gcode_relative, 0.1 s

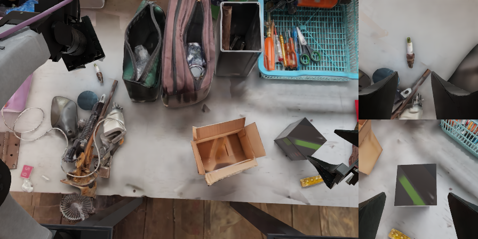R 250 -294 140, 67 59 -46, 67 -74 2, 87. L 462 278 92, 37 14 -92, 40 -91 3, 47. Camera 190 20 692, 19 3 -98, 4 -100 -2

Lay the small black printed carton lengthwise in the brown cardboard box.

T1 G91 G1 X0.2 Y0.4 Z-0.2 A0.0 B0.0 C0.0 S87.0
T2 G91 G1 X-0.3 Y-0.2 Z-0.6 A0.0 B0.0 C0.0 S46.1
